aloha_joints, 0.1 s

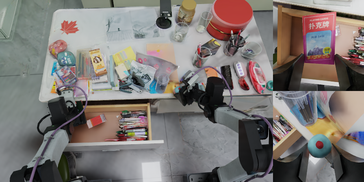R joints 0 101 40 25 -38 -24, 396 -169 513, 63 61 -47, 69 -72 -1, 43. L joints 11 85 35 -3 4 3, 311 314 492, 59 5 -80, 11 -99 2, 59. Camera 56 51 1362, 39 -2 -92, -6 -100 0
[0.193, 1.483, 0.605, -0.058, 0.063, 0.055, 0.68, -0.007, 1.766, 0.693, 0.430, -0.659, -0.419, 0.50]

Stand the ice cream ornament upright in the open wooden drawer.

[0.124, 1.394, 0.563, -0.040, -0.174, -0.212, 0.22, -0.009, 1.759, 0.694, 0.414, -0.650, -0.421, 0.00]
